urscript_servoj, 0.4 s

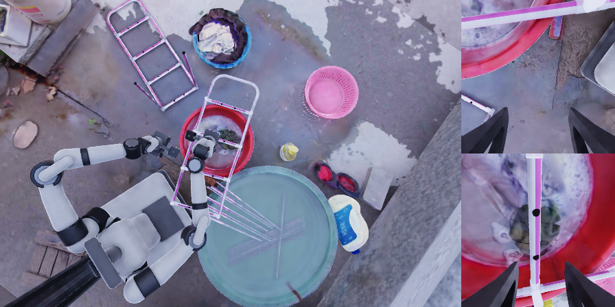R joints -67 -10 -57 -67 -34 23 -80, 537 183 387, 25 10 -96, 75 61 26, 40. L joints -116 71 -113 -108 53 38 -46, 331 276 394, 11 -17 -98, -86 -51 -1, 53. Camera 523 29 1664, 3 4 -100, 83 -55 1
servoj([-1.1778, -0.1683, -0.9992, -1.1724, -0.5878, 0.4001, -1.3952]) # right
rq_move(142) # right
servoj([-2.0312, 1.2405, -1.9747, -1.8807, 0.9178, 0.6632, -0.8032]) # left
rq_move(106) # left

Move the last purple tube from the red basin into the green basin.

servoj([-1.1972, -0.1422, -1.0032, -1.2050, -0.5664, 0.4235, -1.4260]) # right
rq_move(139) # right
rq_move(102) # left
